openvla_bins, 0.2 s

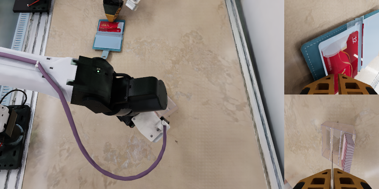R 13 28 647, 39 9 92, -67 71 21, 0. L -119 -293 960, -18 90 39, -19 36 -91, 0. Camera 753, 1 -44 -90

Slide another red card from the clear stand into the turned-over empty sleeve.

124 107 134 135 128 114 0 128 128 128 128 128 128 0
